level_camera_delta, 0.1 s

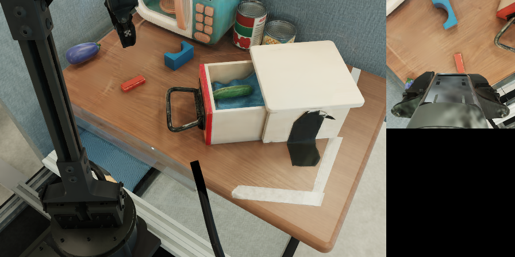R -123 390 517, 7 100 3, 38 0 -92, 48. Camera 504, 0 79 61, 100 0 0

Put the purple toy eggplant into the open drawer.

R439530526496487504501
